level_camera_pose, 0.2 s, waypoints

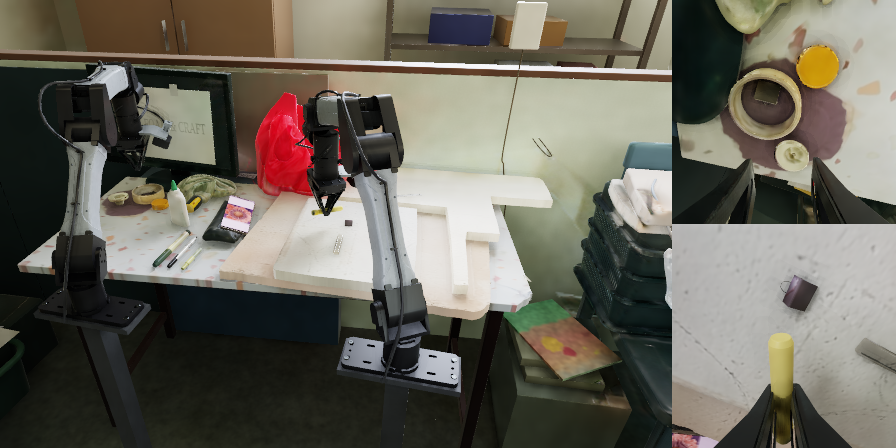R -21 533 992, -1 100 2, 34 3 -94, 13. L -539 504 1202, -1 100 8, 13 8 -99, 40. Camera 630, 0 50 86, 100 -1 0
R495633498499600502534503406013 L365626550499600508513508401040

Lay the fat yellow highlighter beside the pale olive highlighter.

R495632498499600504535504406006 L365626550499600508513508401039
